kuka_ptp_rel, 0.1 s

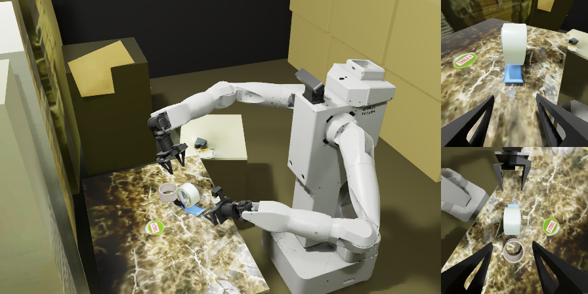R joints -99 -17 93 47 -34 -2 95, 740 2 194, -23 41 -88, 87 50 0, 71. L joints 44 58 -46 -102 52 33 33, 643 167 58, 42 -75 -51, -87 -49 1, 75. Torso joints -555. Base. Camera 1095 1440 1307, -30 -77 -56, -93 36 0

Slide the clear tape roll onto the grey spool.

END
